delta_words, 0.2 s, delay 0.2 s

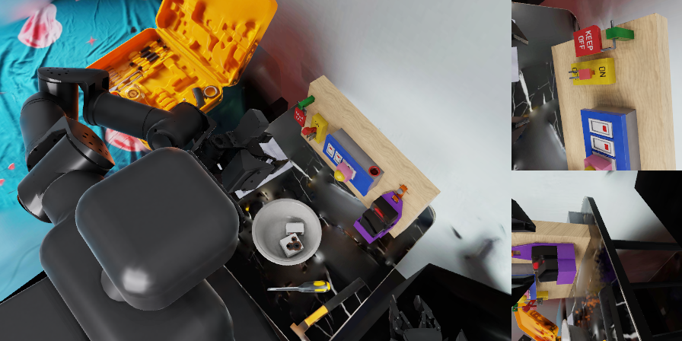R 321 954 165, -1 42 91, -100 1 -2, 42. L 51 934 528, 71 57 40, 47 3 -88, 69. Camera 1086, 0 89 45, 100 0 0

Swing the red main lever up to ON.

R right 0 tipaway 0 close 1 L left 12 up 1 near 9 tipaway 0 open 1
